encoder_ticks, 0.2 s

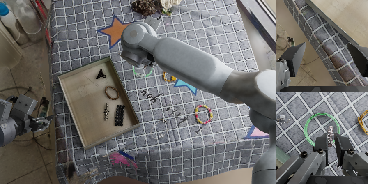R joints 14 84 -65 68 150 -6 75, 568 54 68, 26 -5 -96, -29 -96 -2, 13. L joints -21 20 84 -135 -81 31 -16, 313 353 121, 52 -12 -85, -23 -97 0, 69. Camera 115 10 972, 35 6 -93, 16 -99 0
2209,2999,1311,2827,3760,1977,2899,13,1805,2280,3007,511,1132,2402,1870,69

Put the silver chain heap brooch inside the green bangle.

2166,3026,1304,2763,3696,1883,2834,0,1805,2280,3007,511,1132,2402,1870,69
